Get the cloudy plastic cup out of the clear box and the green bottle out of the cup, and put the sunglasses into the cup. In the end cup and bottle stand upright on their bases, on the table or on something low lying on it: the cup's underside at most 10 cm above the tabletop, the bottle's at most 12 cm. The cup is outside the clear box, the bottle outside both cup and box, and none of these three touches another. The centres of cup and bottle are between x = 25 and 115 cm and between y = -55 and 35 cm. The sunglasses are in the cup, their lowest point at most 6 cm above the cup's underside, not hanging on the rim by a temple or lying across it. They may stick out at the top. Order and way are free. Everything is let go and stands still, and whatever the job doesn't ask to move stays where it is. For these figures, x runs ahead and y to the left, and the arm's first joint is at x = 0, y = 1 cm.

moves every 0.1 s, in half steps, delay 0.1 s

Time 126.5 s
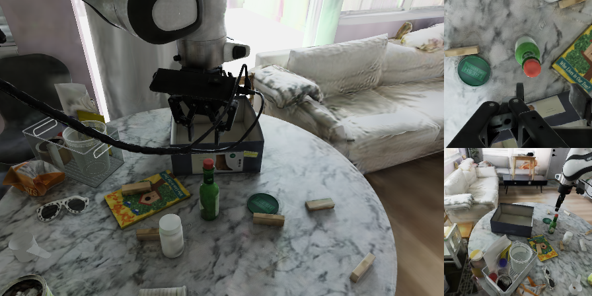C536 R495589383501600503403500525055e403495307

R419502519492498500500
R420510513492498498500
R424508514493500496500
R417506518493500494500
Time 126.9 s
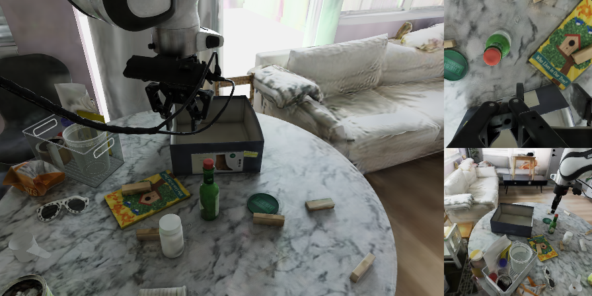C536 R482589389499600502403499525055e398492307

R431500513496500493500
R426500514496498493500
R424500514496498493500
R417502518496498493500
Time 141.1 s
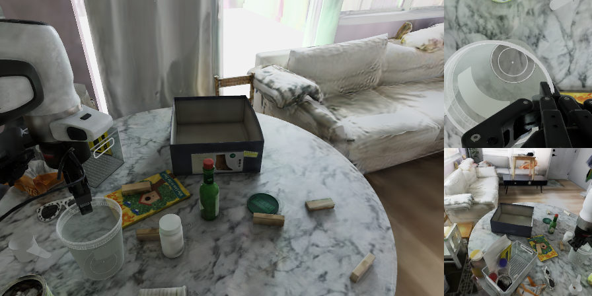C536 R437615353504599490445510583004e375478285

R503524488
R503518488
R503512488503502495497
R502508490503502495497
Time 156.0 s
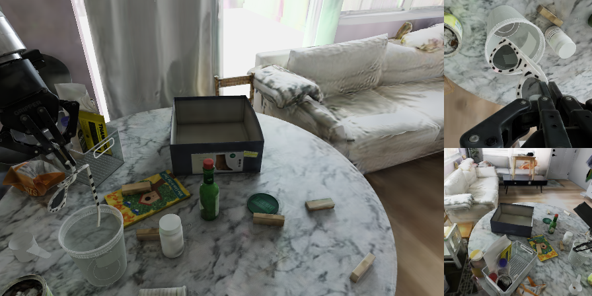C536 R442580346539591485577477559007e349479266

R519492499498500491493
R518492502498500491493
R517490504498498491493
R517490504498498491493
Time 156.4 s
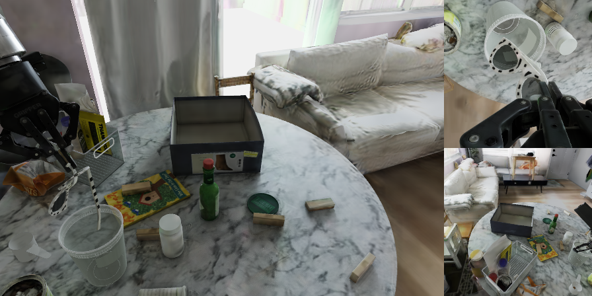C536 R443580345540590484577476559007e348479266

R517490504498498493493
R513492505
R509494504
R507496506
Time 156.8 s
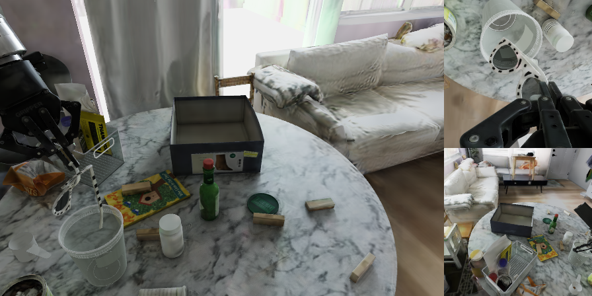C536 R444579345542589484576474560007e348479266

R505496505
R503498505
R503498505
hold
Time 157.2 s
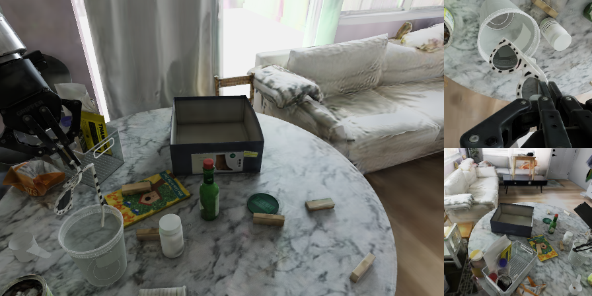C536 R444579346543589484576474560007e347479267

hold
hold
R500504500
R500504500
hold
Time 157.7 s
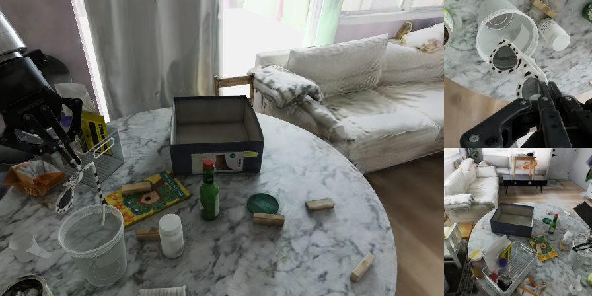C536 R445579346543589484576474560007e348479267

hold
hold
hold
hold
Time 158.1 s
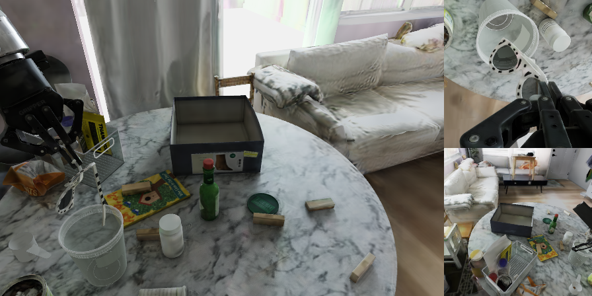C536 R445579346543589484576474560007e348479267

hold
R499530498
R499560498
R499562498
R498582501
R497592503
R497576503
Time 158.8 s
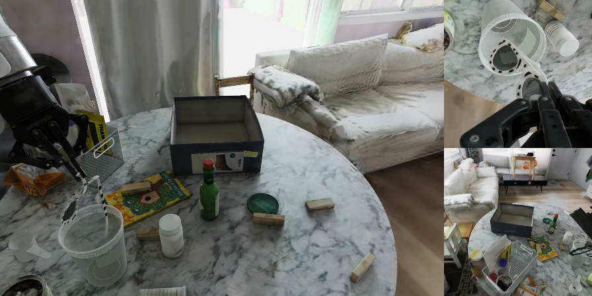C536 R445586346542589482577476560007e351478270

R498584501
R497586503
R495574503
R493574502
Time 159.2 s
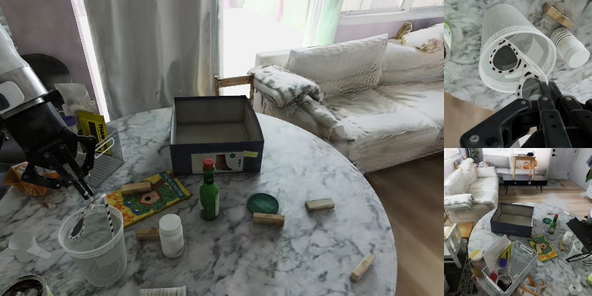C536 R446598346543589482576475560007e357478276

R493566504
R493560504
R493546504
R491540502
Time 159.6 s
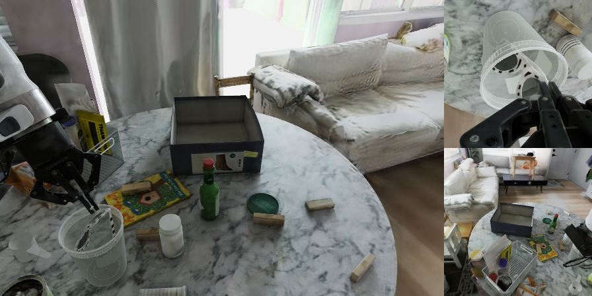C536 R446606346543589482576475560007e362477281

R491534502
R491532504506498500493
R491526504506498500493
R489526503
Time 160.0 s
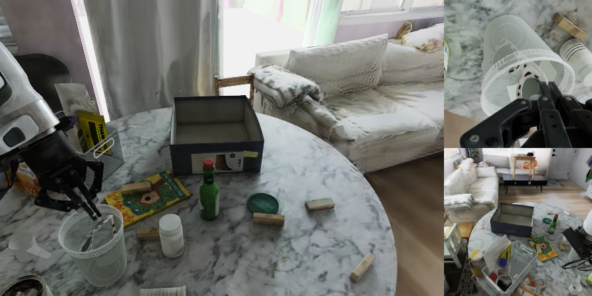C536 R446610346543589482577475559007e366478283

R489524501
R489526501
R489528501
R489524501
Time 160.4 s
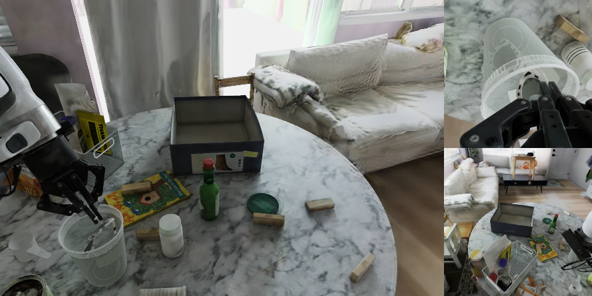C536 R446613346543588482576475559007e368478285

R489518503
R489512503
R489508503
R491506504
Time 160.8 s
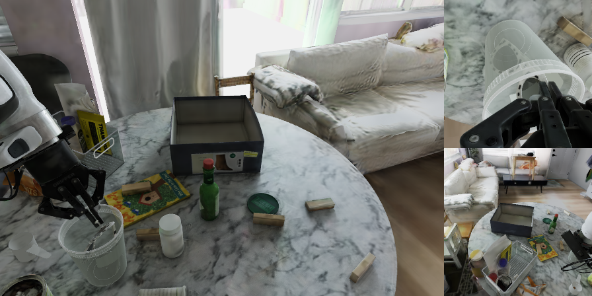C536 R446615346543589482577475559007e369478286

R491506504
R489506501
R490506498
R493504496
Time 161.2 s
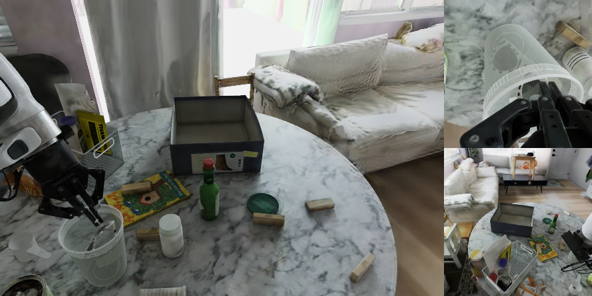C536 R445616347543589484576474559007e369478286

hold
hold
R502496499
R502494500
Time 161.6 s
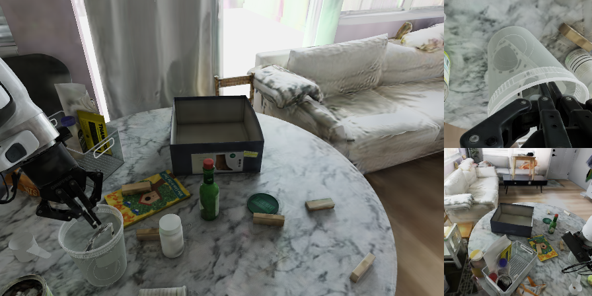C536 R445616346542589484576474560007e369478286

R502494500
R502494500
R502494500
R500496500
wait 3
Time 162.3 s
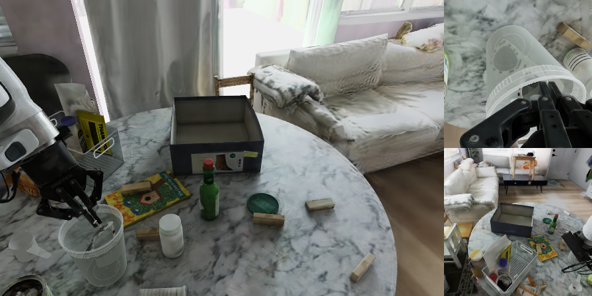C536 R445616346543589485576474559007e369478285

hold
R499500498498500500515
R499500498498500500515
R499500498498500500515
R500500498498500500506
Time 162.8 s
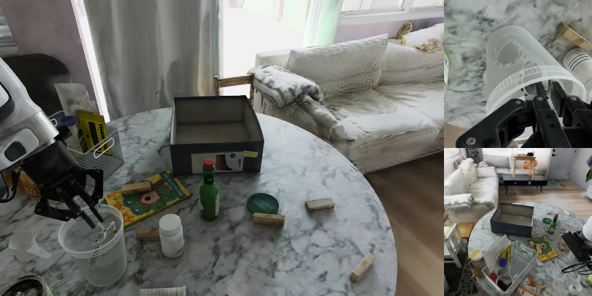C536 R445616346543589485576474560019e369478285

hold
hold
hold
hold
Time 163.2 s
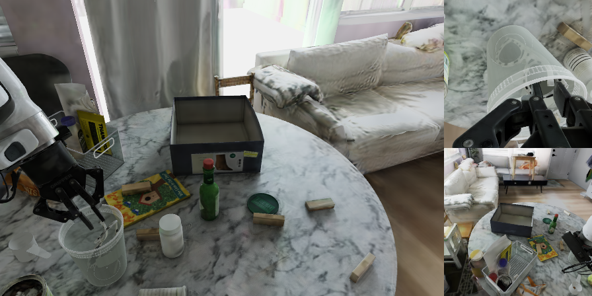C536 R445616346543589484576474560022e369478285

hold
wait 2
R495476505
R488450507
R481428510
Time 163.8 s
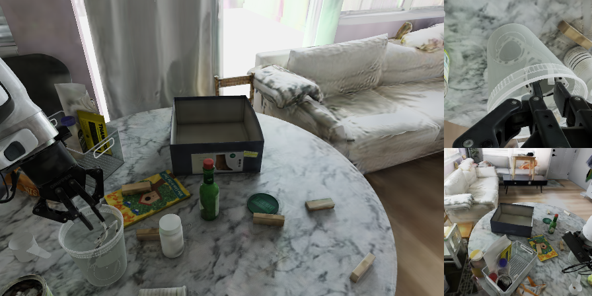C536 R445616346543589484576474560022e369478285

R475414510
R480432507
R485458502
R488484497
